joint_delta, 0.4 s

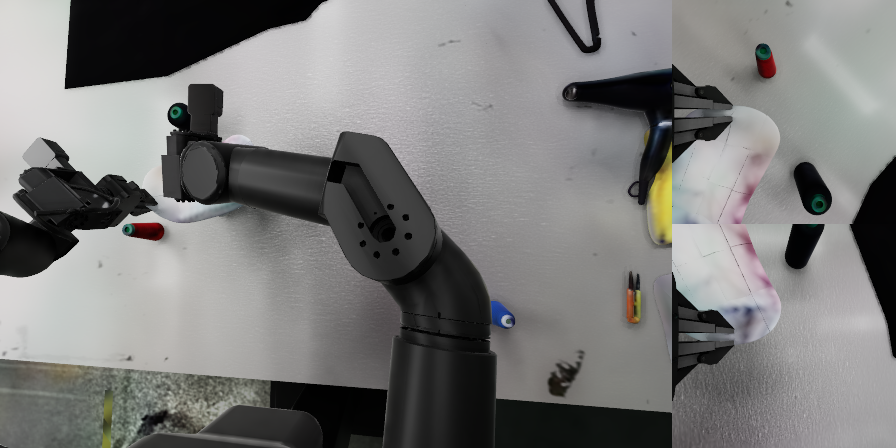R joints -85 -6 104 -80 -157 6 -72, 458 92 158, 23 -1 -97, -6 -100 -1, 9. L joints 63 112 41 -125 168 -15 65, 382 302 181, 10 11 -99, 73 -69 0, 9. Camera 296 -200 792, 7 16 -98, 1 -99 -16

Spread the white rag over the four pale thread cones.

R493492494487495499492528 L487489503495502509515528
